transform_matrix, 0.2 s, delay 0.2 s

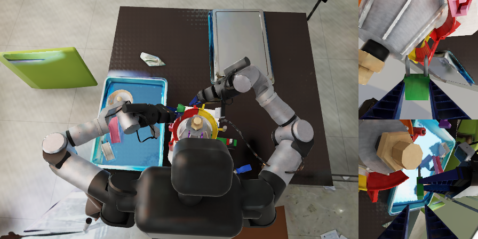R 408 -12 336, -12 63 -77, -35 70 63, 25. L 392 49 280, 32 -70 -64, 62 67 -42, 38. Camera -47 22 1341, 35 2 -94, 4 -100 -1
right matrix: -0.929 -0.349 -0.125 0.408 -0.346 0.696 0.630 -0.012 -0.133 0.628 -0.767 0.336; gripper: 0.025
left matrix: -0.718 0.617 0.320 0.392 0.263 0.668 -0.696 0.049 -0.644 -0.416 -0.642 0.280; gripper: 0.038

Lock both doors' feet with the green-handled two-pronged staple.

right matrix: -0.938 -0.320 -0.132 0.408 -0.327 0.696 0.639 -0.010 -0.113 0.643 -0.758 0.335; gripper: 0.026
left matrix: -0.722 0.611 0.325 0.394 0.252 0.669 -0.700 0.048 -0.645 -0.423 -0.636 0.281; gripper: 0.000
